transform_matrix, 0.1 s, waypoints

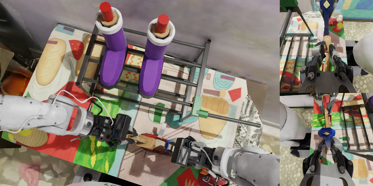R 242 -98 212, -2 82 -58, 100 -1 -6, 18. L 236 26 206, 3 -87 -49, -100 -4 2, 11. Camera 221 -5 960, 21 7 -98, 30 -95 0
right matrix: 0.052 0.998 -0.025 0.242 0.577 -0.010 0.816 -0.098 0.815 -0.057 -0.577 0.212; gripper: 0.018
left matrix: 0.043 -0.999 0.026 0.236 -0.491 -0.044 -0.870 0.026 0.870 0.025 -0.492 0.206; gripper: 0.011

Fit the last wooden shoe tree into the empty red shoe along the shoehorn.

right matrix: 0.057 0.998 -0.022 0.242 0.580 -0.015 0.815 -0.098 0.813 -0.059 -0.580 0.212; gripper: 0.000
left matrix: 0.023 -1.000 0.019 0.239 -0.495 -0.028 -0.869 0.023 0.869 0.010 -0.495 0.205; gripper: 0.000
